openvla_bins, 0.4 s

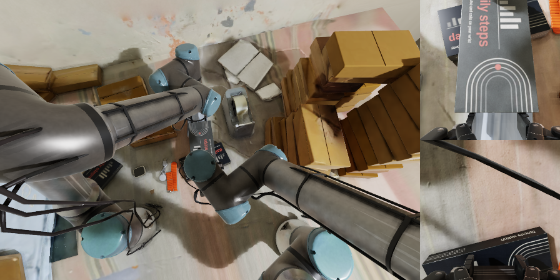R -22 116 718, 1 19 98, -99 14 -2, 56. L -51 -89 811, 7 63 77, -99 14 -2, 56. Camera 761, -3 -37 -93

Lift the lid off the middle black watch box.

133 145 122 125 128 126 164 130 146 123 124 128 124 165
